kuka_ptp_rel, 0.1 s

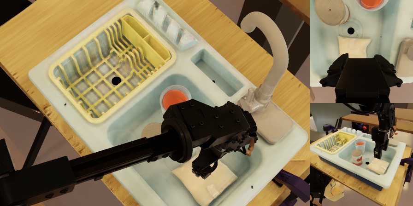R joints -20 6 11 1 69 -109, 310 -112 92, 3 -1 -100, 100 -5 3, 51. Camera 123 -168 733, 26 27 -93, 72 -70 0

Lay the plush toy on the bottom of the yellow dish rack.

PTP_REL {A1 0.17, A2 0.31, A3 0.07, A4 0.01, A5 -0.55, A6 0.21}
GRIP(51.6)
